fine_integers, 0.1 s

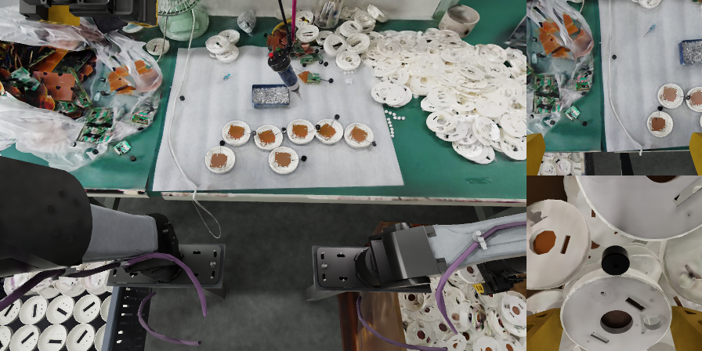R 34 -520 24, -1 3 -100, -98 -18 0, 65. L 279 228 523, 48 -2 -88, -2 -100 1, 93. Camera -85 9 768, 45 1 -89, 2 -100 0
3354,-52032,2377,-23983,19935,425,6496,27927,22834,52257,30285,-298,7691,9300

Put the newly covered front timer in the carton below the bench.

3552,-52058,1984,-24025,20143,216,5086,27918,22823,52263,30281,-305,7690,9300
